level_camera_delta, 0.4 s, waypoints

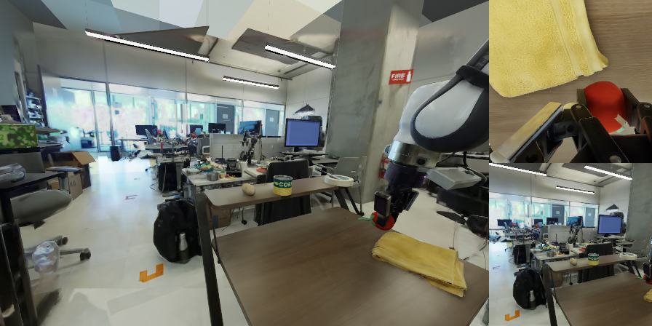R 399 229 438, -5 99 12, -93 0 -38, 39. Camera 340, 1 18 98, 100 -3 0

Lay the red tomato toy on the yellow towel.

R596549497493507497461
